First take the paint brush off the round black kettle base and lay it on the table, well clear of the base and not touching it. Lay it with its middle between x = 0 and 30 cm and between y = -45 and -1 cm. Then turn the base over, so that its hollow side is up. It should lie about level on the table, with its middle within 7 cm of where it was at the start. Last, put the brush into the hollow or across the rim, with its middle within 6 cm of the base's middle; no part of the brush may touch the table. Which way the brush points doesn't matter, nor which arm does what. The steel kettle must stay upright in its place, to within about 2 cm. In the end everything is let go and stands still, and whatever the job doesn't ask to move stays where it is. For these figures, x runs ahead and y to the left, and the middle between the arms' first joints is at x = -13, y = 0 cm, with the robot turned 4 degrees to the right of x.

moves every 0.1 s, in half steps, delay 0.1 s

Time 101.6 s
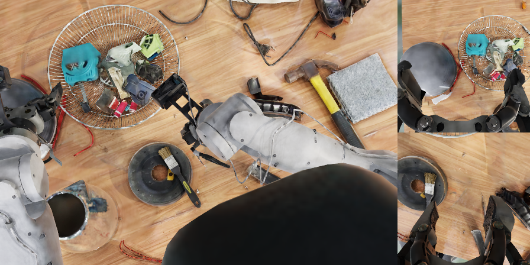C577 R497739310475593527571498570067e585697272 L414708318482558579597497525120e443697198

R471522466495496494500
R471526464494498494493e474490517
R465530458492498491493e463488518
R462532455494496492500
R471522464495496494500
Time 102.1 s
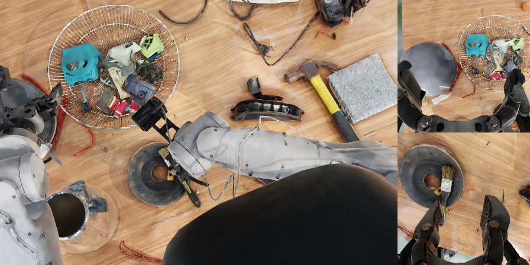C577 R489747300481596521569498572058e577695276 L414708318482558579597497525120e443697198

R484528476
R490530486497500497500e491494510
R493532487e494490513
R494522498
R497520497
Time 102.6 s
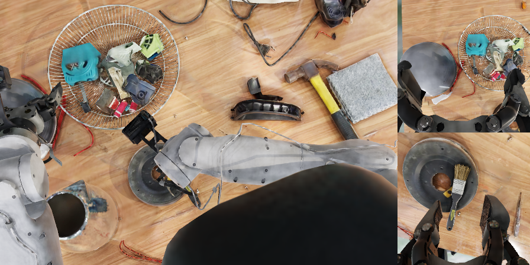C577 R485754295483597518569498573058e572694276 L414708318482558579597497525120e443697198

R496516492498498499500
R497516491
R496516492e495492511
R497516491e494490513
R500512500
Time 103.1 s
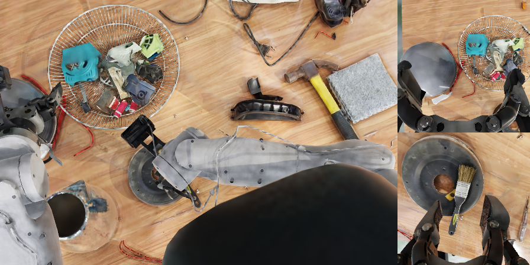C577 R484758293483597517568499573058e571694276 L414708318482558579597497525120e443697198

R500506500
hold
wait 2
R499506496
R501512496498500499500
R502516494
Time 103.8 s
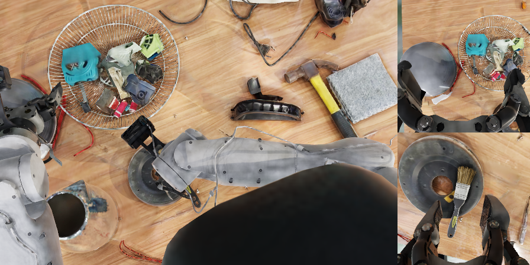C577 R484759293483597517568499573058e571694277 L414708318482558579597497525120e443697198

R502516494
R502514494
R501510496e500494508
R501510496e497494510
R503512503
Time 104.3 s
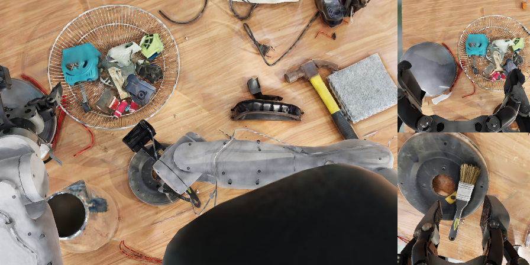C577 R484762292483597516568500573058e571694276 L414708318482558579597497525120e443697198

R504516499
R506516495
R504514493499498497500
R501514496
R501516498
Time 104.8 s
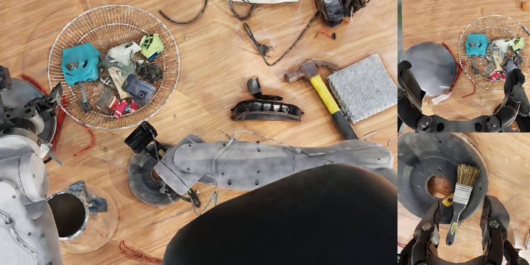C577 R485765292484597517568499573058e571694276 L414708318482558579597497525120e443697198

R501512498
R501512496
R499512497
R501510498
R501510498
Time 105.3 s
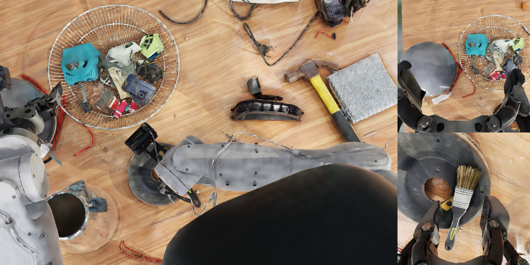C577 R485768292484597516568498574058e570695275 L414708318482558579597497525120e443697198

R499512497
R501510498
R500500500
R500500500500500500500
hold
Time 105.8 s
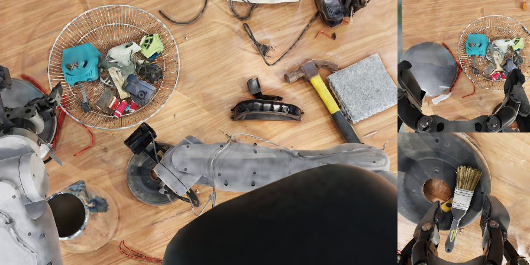C577 R484769292484597517568499574058e570695275 L414708318482558579597497525120e443697198

hold
R501500498500500500489
R501500498500500500489
R501500498500500500460
R503500499500500500460
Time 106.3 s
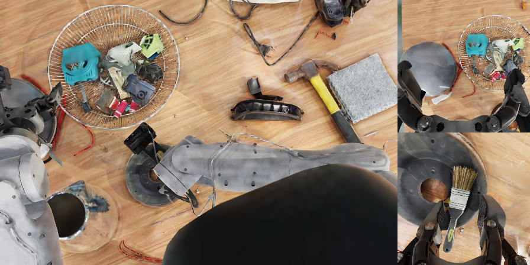C577 R484769292483597517568498574043e570695275 L414708318482558579597497525120e443697198

R503502499498500499463
R503502499498500499478
R503502499500500500478
R503502499500500500478
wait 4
R506476495500498500490
R511450493500496500490
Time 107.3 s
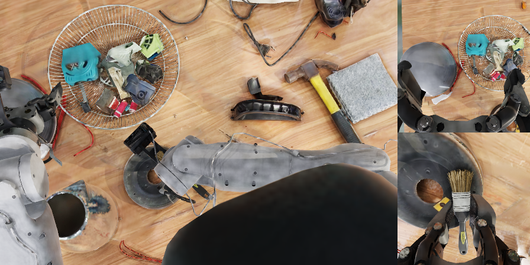C577 R484768292484597516568499574023e571695275 L414708318482558579597497525120e443697198

R526456485502486501490
R544478474504478501490
R552494466502478501490
R551498463500476500490
R552498462500474500490
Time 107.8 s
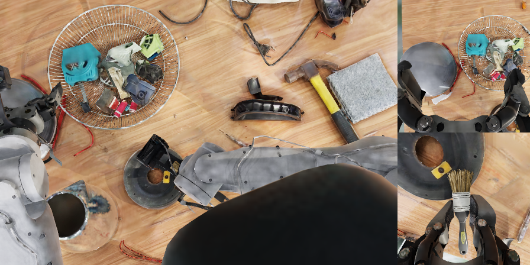C577 R494763285482597514556498583023e582693278 L414708318482558579597497525120e443697198

R557500459502474501490
R535498473501484503490e539482516
R535500473499484502490e536478518
R544496474503478503490
R557500463502474501490
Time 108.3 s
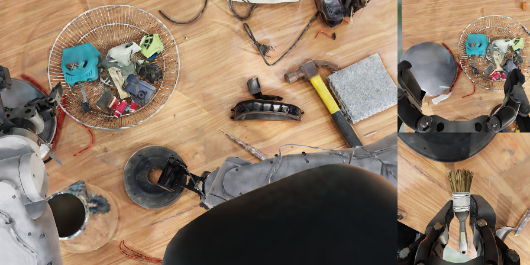C577 R506763276480597510540499592023e594690279 L414708318482558579597497525120e443697198

R537500474500484500490
R535502473502484501490
R544502467501478503490
R554506460500476500490
R532502478502486501490
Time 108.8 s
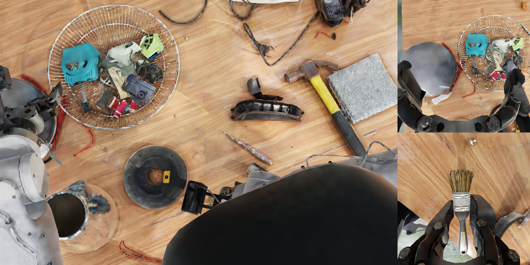C577 R519764268479597506522499598023e605686279 L414708318482558579597497525120e443697198

R514514490499494502490
R504526495501494503490
R508530496
R506524495
R501516498499498502490
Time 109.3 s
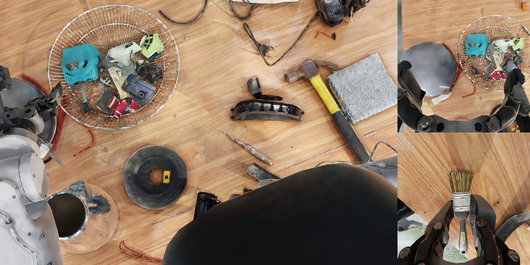C577 R523770265478597505516498599023e609685277 L414708318482558579597497525120e443697198

R498514499
R495512503
R496512501
R494512500
R494512500
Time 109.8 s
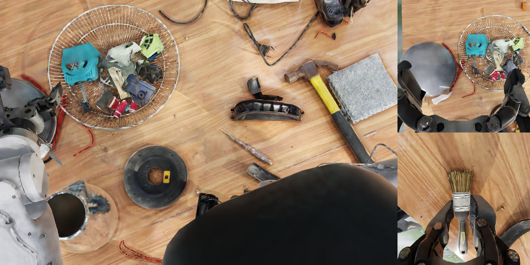C577 R524774265478598504515499599023e609686276 L414708318482558579597497525120e443697198

R493506502
R493502502
R493498502
R493498502
R493498502
R493498502
R495498503
